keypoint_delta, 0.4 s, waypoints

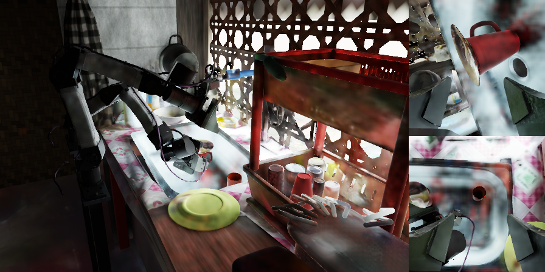R 19 365 1022, 77 51 38, 43 0 -90, 87. L -58 562 1235, 58 35 74, -30 93 -21, 86. Camera 550, 0 37 93, 100 0 0

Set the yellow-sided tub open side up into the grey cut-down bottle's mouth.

R500500500500500500500499500 L495464489512498489501506496
